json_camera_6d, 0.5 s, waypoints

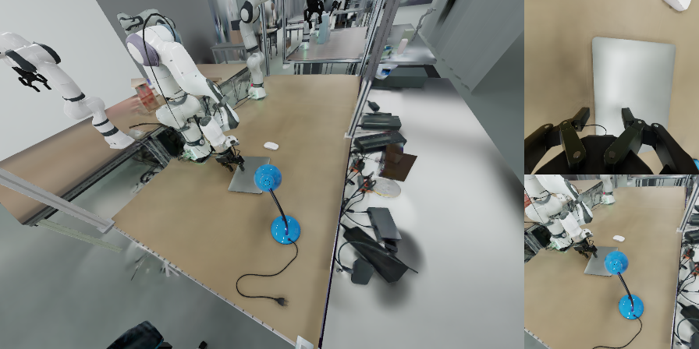R -158 -27 1004, 33 65 68, 92 -7 -38, 63. Camera 745, -12 -65 -75
{"arm": {"position": [-0.158, -0.027, 1.004], "rotation": [0.200, -0.755, 0.624, 0.923, -0.069, -0.379], "gripper": 0.063}}

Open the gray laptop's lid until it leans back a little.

{"arm": {"position": [-0.156, -0.018, 1.012], "rotation": [0.200, -0.755, 0.625, 0.920, -0.075, -0.385], "gripper": 0.063}}
